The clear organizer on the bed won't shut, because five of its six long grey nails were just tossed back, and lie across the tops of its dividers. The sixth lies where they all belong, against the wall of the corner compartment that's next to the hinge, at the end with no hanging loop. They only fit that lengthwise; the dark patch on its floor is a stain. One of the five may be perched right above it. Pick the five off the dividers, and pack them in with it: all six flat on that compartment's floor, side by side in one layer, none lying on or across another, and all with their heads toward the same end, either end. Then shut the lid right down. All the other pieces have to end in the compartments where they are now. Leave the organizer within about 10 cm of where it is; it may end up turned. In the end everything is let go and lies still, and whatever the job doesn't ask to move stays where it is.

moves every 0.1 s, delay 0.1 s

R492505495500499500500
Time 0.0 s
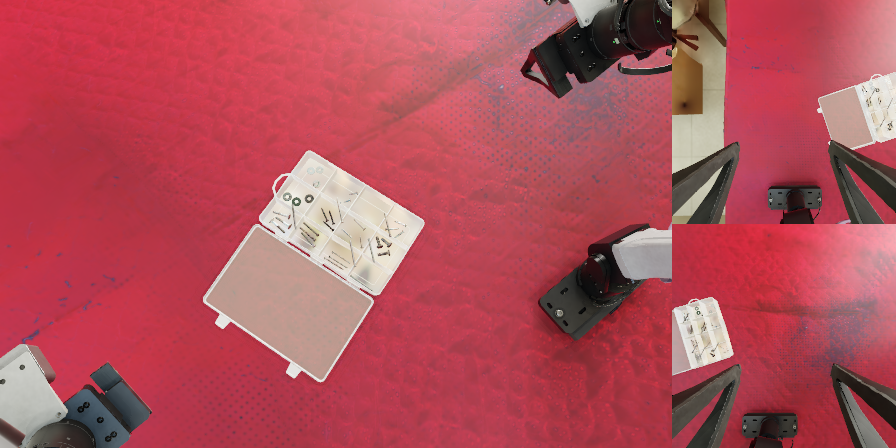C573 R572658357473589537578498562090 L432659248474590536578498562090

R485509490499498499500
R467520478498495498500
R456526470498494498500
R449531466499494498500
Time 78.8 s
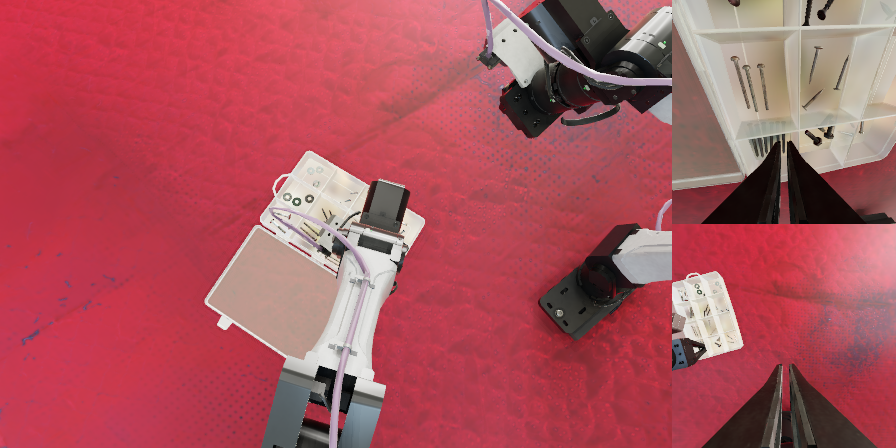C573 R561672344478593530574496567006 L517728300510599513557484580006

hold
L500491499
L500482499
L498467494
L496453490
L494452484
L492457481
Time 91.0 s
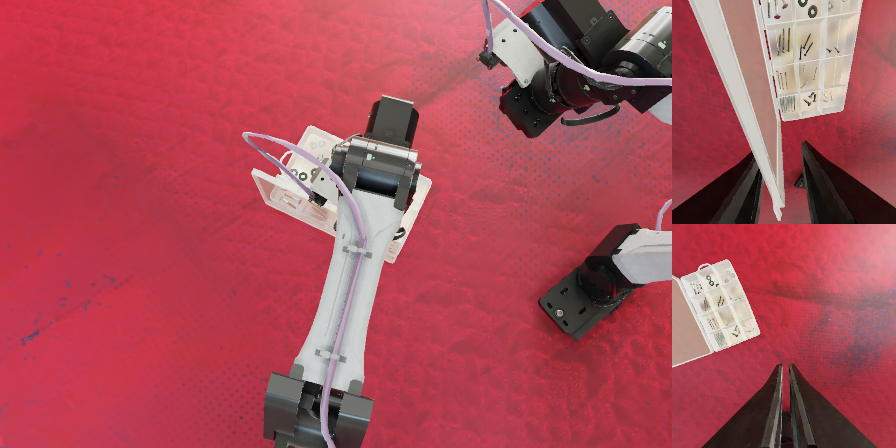C573 R561672344478593530574496567006 L515694309507599508555490583035

L503495501
L503496500
L502498500
hold
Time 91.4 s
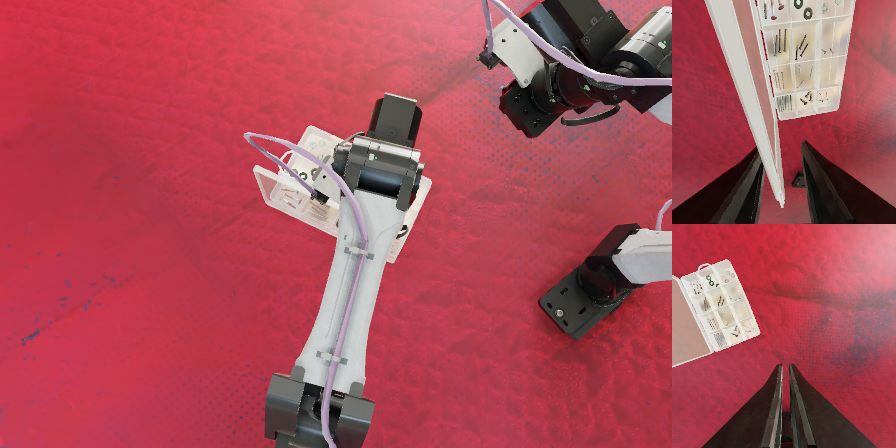C573 R561672344478593530574496567006 L516692310507599510554488583035

L499502497
L498501497
L498501498
L499501498
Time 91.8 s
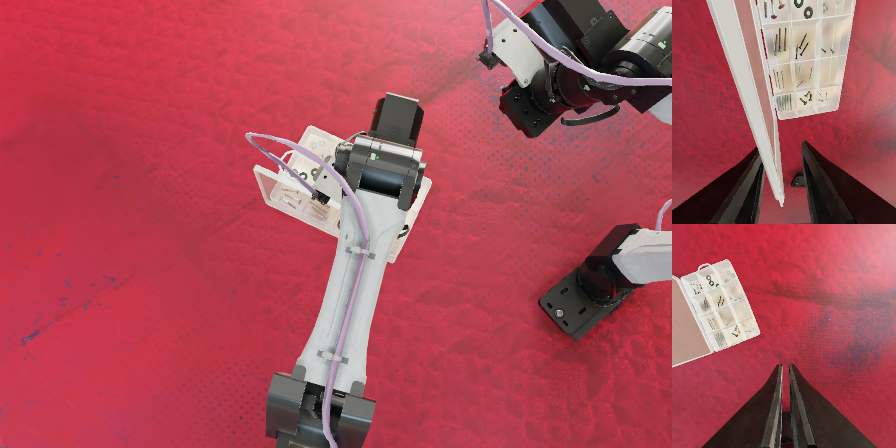C573 R561672344478593530574496567006 L517692310507599509553488584035

hold
hold
hold
hold
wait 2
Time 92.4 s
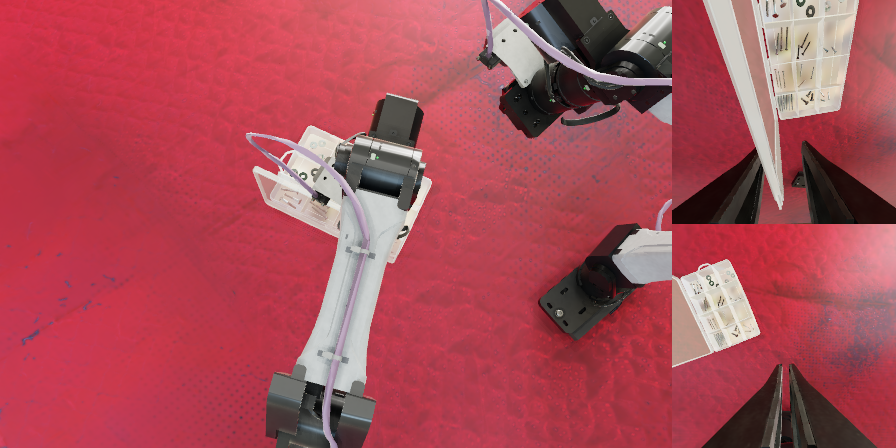C573 R561672344478593530574496567006 L516693309507599509553489584035

hold
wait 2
L501499504503499500500
L502499509504498501500
L505498518507496503500
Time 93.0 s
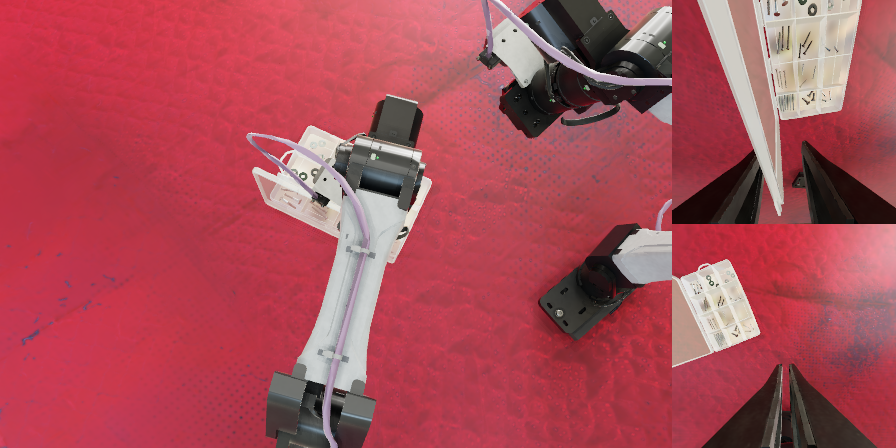C573 R561672344478593530574496567006 L516693309507599508553490584035

L507495525510494504500
L507497524509495503500
L505501521507494503500
L502501519506494503500
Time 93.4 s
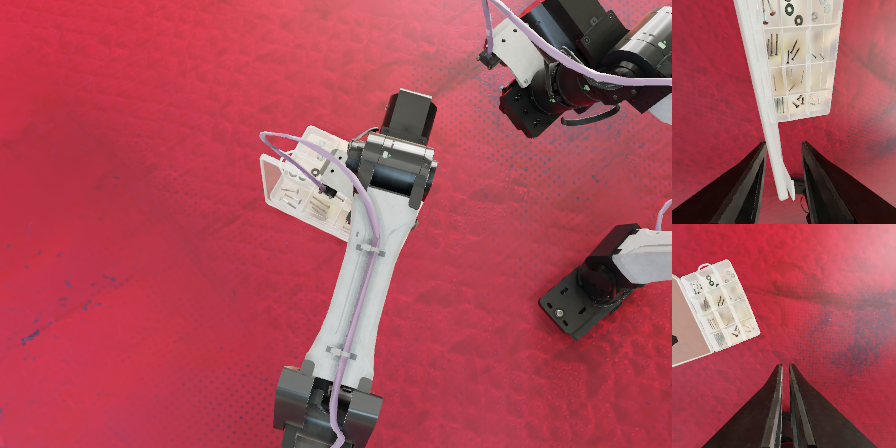C573 R561672344478593530574496567006 L519693314504599514551486585035

L502500519507495503500
L503500517506495503500
L503500515506496503500
L503500516506496503500
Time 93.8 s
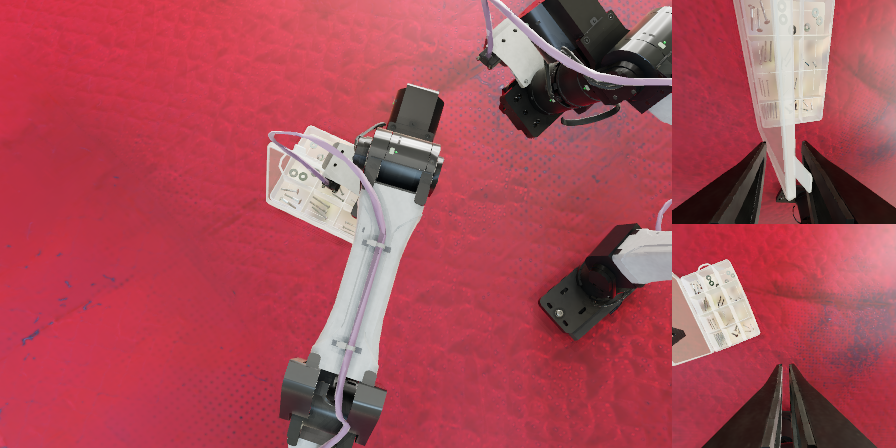C573 R561672344478593530574496567006 L520693318501598519547483586035

L502501514505496503500
L502500515505496503500
L501500510504497502500
L499501506502498502500
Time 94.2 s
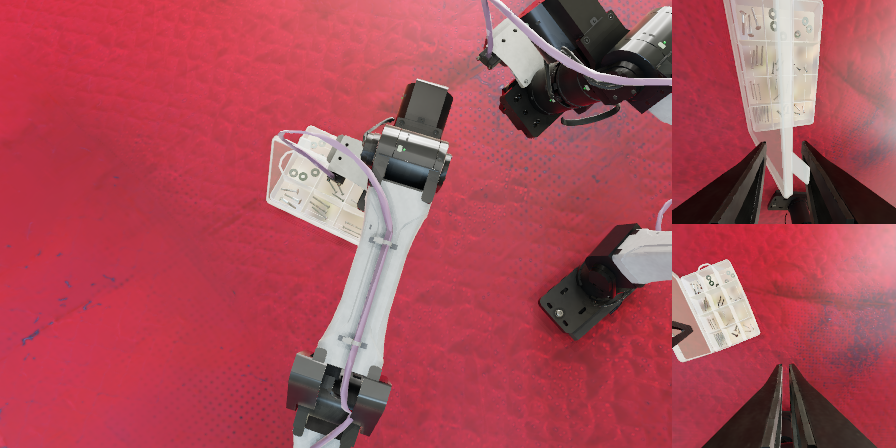C573 R561672344478593530574496567006 L521693321499597523545480587035

L498500503
L499500503
L499500503
L499500503
L499500503
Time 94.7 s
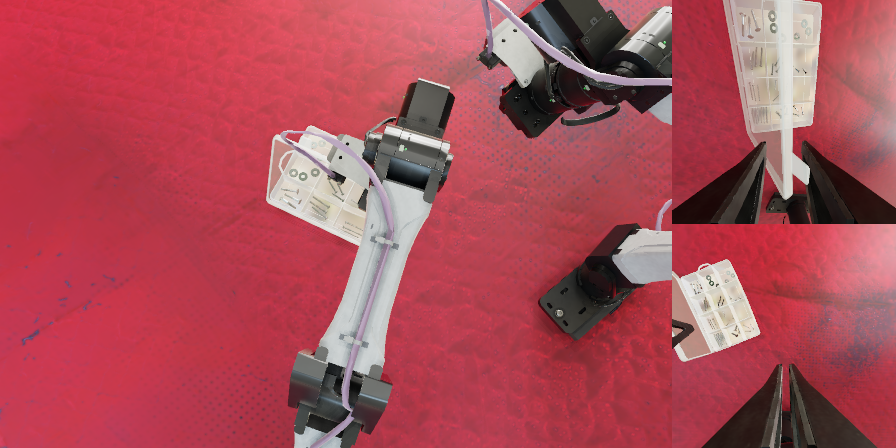C573 R561672344478593530574496567006 L521693321498597523545480587035

L500500503
L500501502
hold
hold
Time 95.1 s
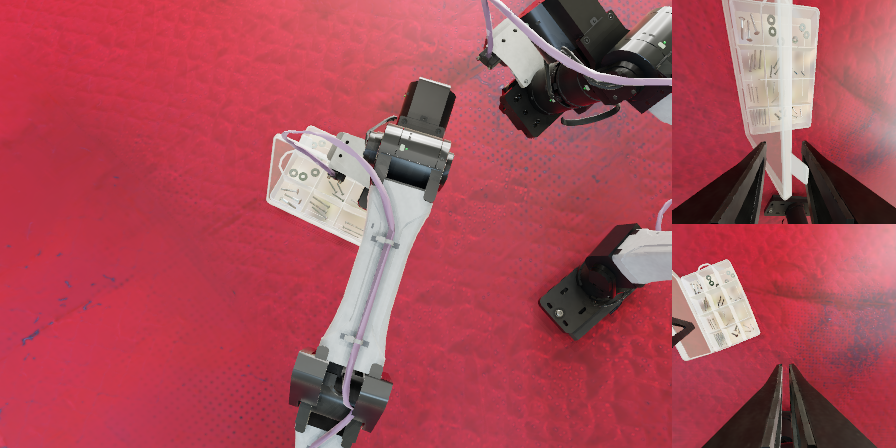C573 R561672344478593530574496567006 L520693322497597524544479587035

hold
L501505502501500501540
L501510504502500502540
L502519508505500505534
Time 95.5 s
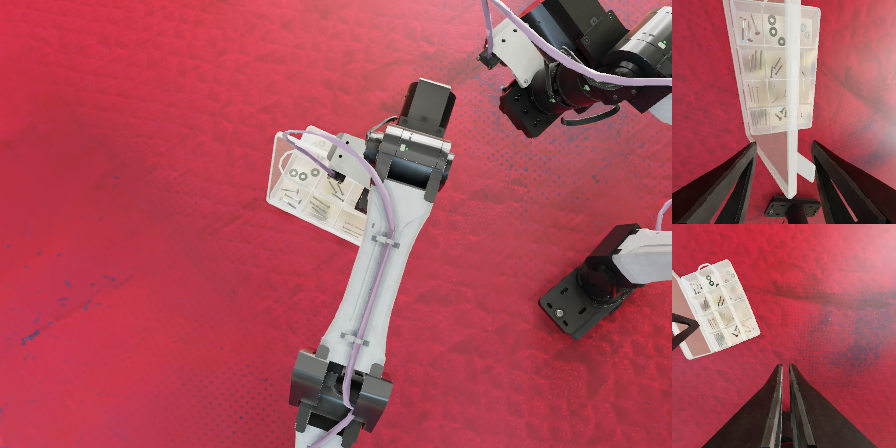C573 R561672344478593530574496567006 L520694322496597523545481587065

L504520513509499507515
L503515516512500510508
L504503522515501510500
L503492521514501507500
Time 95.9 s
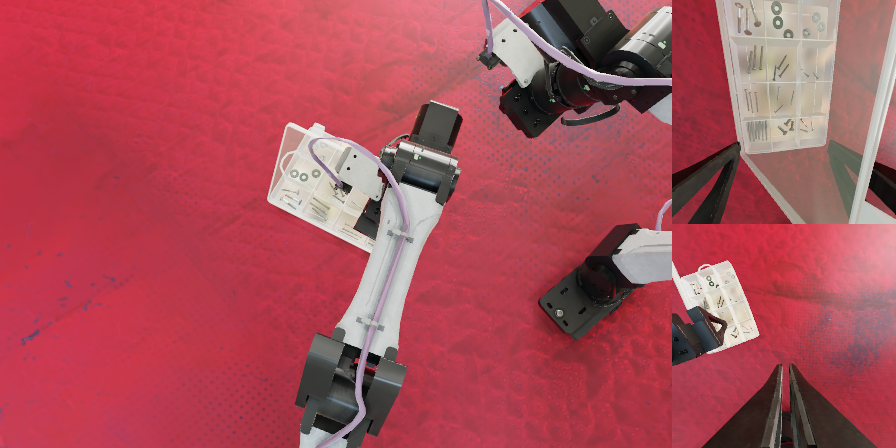C573 R561672344478593530574496567006 L521708323487596524547485587089

L498494514510502508500
L495501507506503509500
L493505503504503510500
L491505499501504509500
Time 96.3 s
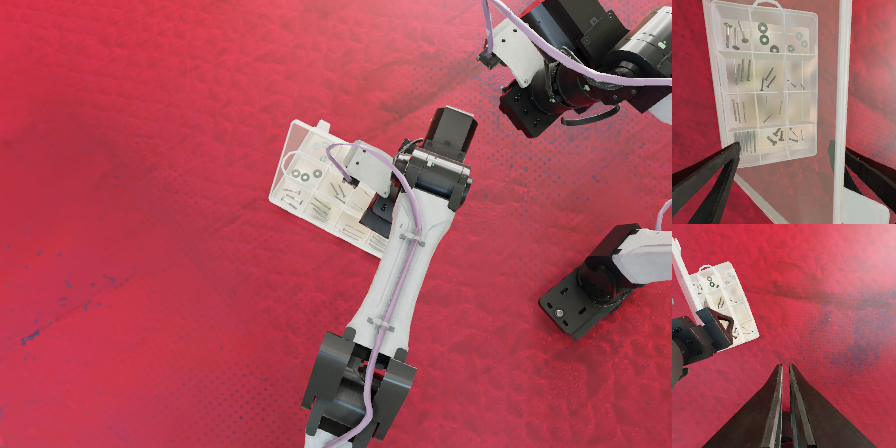C573 R561672344478593530574496567006 L522708327480592532549481585089

L490507496499504508500
L491508494498505507500
L489509492497505507500
L488510491495505508500
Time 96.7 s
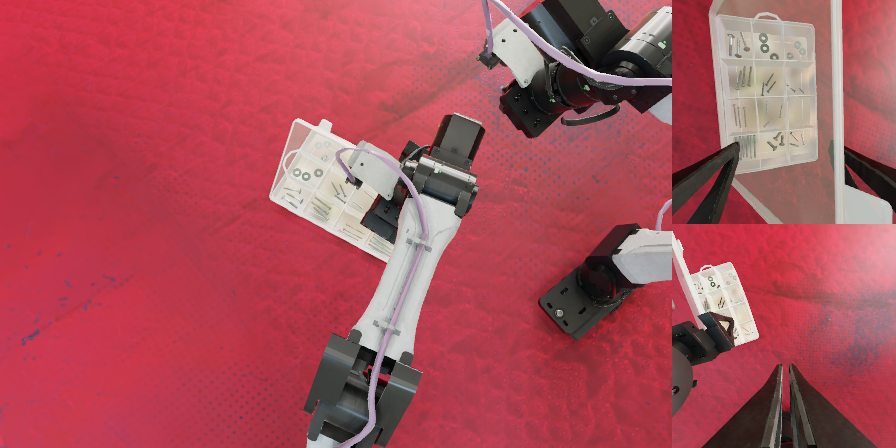C573 R561672344478593530574496567006 L522708327475590536552481583090

L488511489494505508500
L489511490494504507500
L491510491494503505500
L491509491494502504500
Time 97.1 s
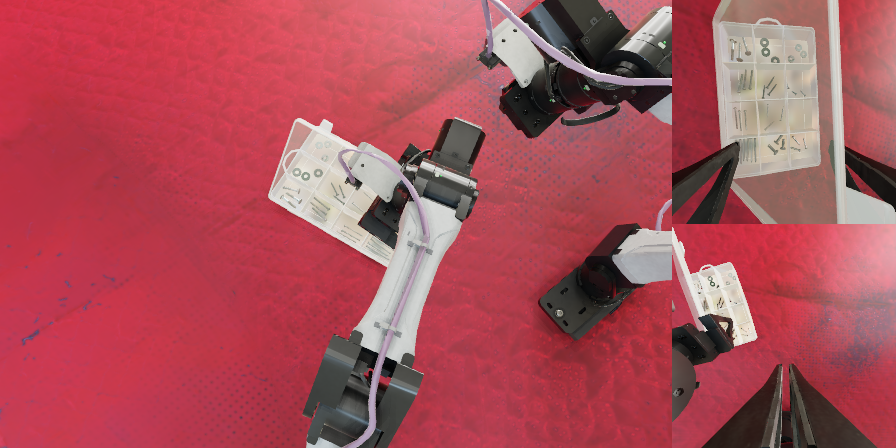C573 R561672344478593530574496567006 L521708326473589536555483582090

L491509491494502504500
L491509491494502504500
L491509491494502504500
L491509491494502504500
L491509491494502504500
L495505496496502504500
L498501501499503504500
L500499502499503504500
L500498504500502504500
L501495509501505508500
